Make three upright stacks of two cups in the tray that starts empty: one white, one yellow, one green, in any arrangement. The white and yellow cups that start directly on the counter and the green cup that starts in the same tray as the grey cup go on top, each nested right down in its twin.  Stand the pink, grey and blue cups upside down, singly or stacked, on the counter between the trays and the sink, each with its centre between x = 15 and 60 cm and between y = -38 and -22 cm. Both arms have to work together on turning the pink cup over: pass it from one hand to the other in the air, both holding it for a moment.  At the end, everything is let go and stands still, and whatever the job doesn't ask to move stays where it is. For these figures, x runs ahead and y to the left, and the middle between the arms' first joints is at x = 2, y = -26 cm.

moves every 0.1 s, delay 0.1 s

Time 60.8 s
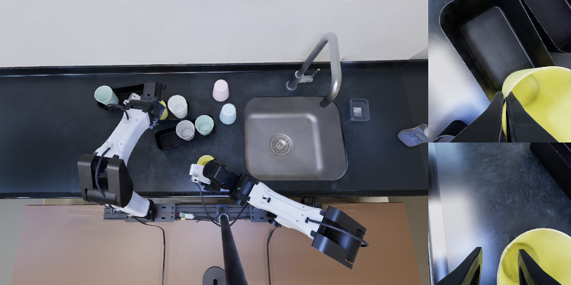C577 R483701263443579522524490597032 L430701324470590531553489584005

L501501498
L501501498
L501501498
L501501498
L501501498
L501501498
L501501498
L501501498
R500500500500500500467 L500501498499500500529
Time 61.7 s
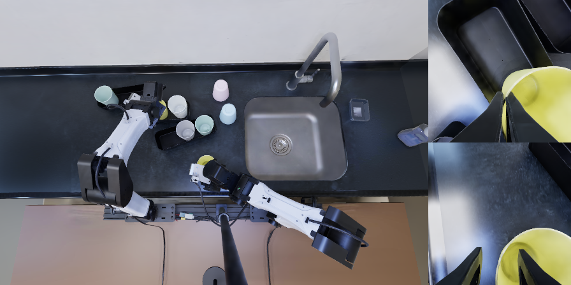C577 R483701263443579522524490597032 L430701324470590531553489584005

R500499500500500500467 L500501498499500500529
R500499500500500500487 L500492495498501500521
R500500500500500500492 L499481495497501501500
R500500499500500500492 L495461497496506501500
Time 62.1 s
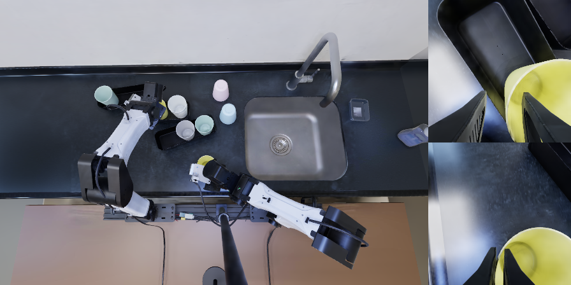C577 R483701263443579522524490597008 L430702323471591529553490584033

R500500499500500500492 L491440502496512500500
R503493498499500498492 L473431518502519500500
R506486496498500497492 L456433526506524500500
R507467496497499495492 L440449527507527501500
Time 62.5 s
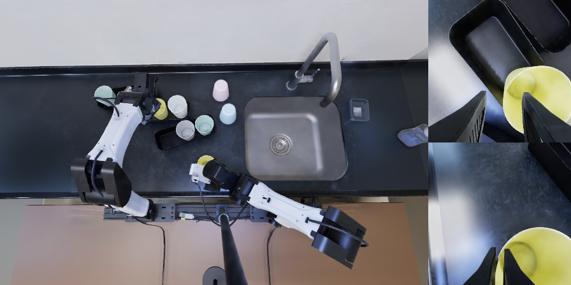C577 R483701263444580522524490597008 L426691325475593528561493579033

R507449498496499494493 L436462529507529501500
R492431511499500498493 L435474529506531501500
R484427520500500500493 L436483530505531501500
R474441533500501500493 L435493532504530501500
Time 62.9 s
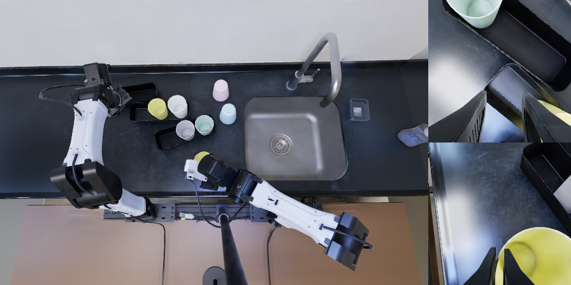C577 R480683265444580522524490597008 L402683330482592535576490565033

R467458545500503499493 L434496531504529501500
R461479552499503497493 L438497530505524501500
R458488555498502498493 L441498529506520502500
R457494557498502498493 L462502520505513502500
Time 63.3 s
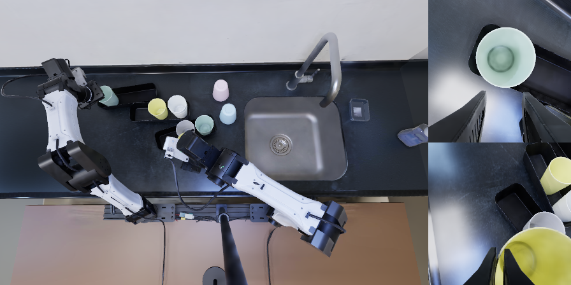C577 R466669281444578527529489595008 L378686338490592539587489548033

R458496557498502498493 L479506513504507501500
R458497555498502498493 L494501508503504501500
R459498553497502497493 L497495510504503501500
R462502550498501498493 L499494510504502501500
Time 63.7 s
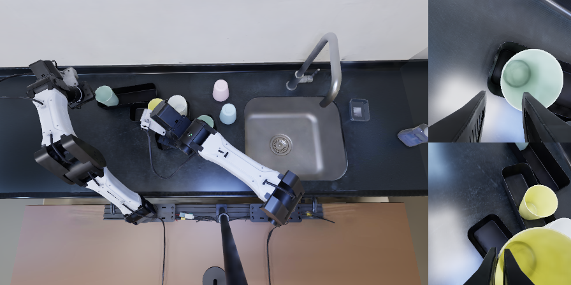C577 R449668301446579530534489593008 L370689339492592539589489543033

R467507546498501498493 L499494510504502501500
R481515531498501497493 L498494510504502501500
R490518519498500497493 L498494510504502501500
R501516507497499497493 L498494510504501501500
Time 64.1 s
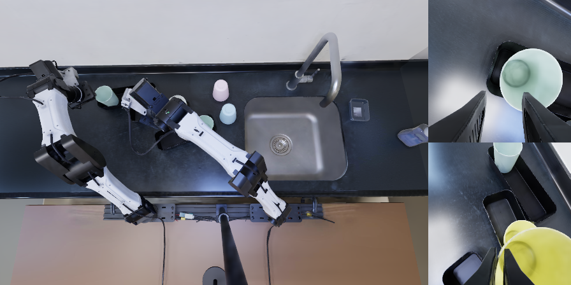C577 R436668315445577532537488592008 L371689340493592539590489543033

R503508505 L497492509504501502500
R503502505 L497491508504500502500
R503501505 L497493505503500502500
R504501505 L498496503
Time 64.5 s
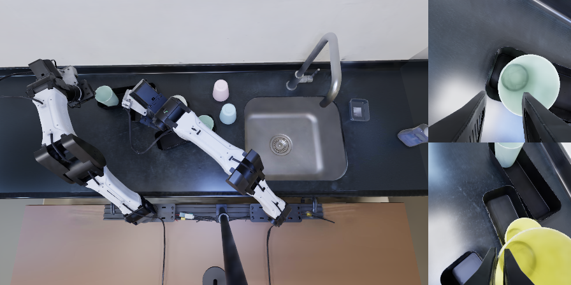C577 R435671316447579531537489592008 L370688341493591542590488542033

R503503504 L499498501
R502505501
R499504498
R498502497
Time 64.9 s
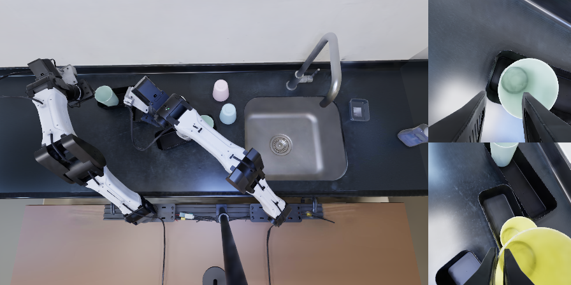C577 R437671318447579531537489592008 L370688342492590542590488542033

R498500498
R499499498
R499499499
hold
